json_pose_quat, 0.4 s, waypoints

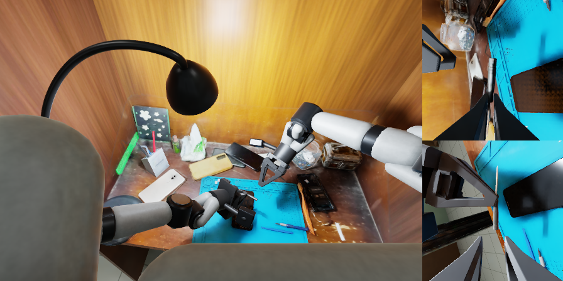R 419 -103 151, -50 56 -66, 53 -41 -74, 22. L 400 -45 113, 44 -75 -49, -50 25 -83, 6. Base. Camera 64 60 705, 70 0 -72, 0 -100 0
{"right": {"position": [0.419, -0.103, 0.151], "rotation": [0.392, -0.832, -0.373, 0.122], "gripper": 0.022}, "left": {"position": [0.400, -0.045, 0.113], "rotation": [0.055, -0.354, 0.787, -0.502], "gripper": 0.006}, "base": [0.000, 0.000, 0.000]}

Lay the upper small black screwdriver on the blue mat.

{"right": {"rotation": [0.394, -0.830, -0.373, 0.126], "gripper": 0.023}, "left": {"position": [0.403, -0.046, 0.116], "rotation": [0.054, -0.355, 0.788, -0.500], "gripper": 0.002}, "base": [0.000, 0.000, -0.001]}
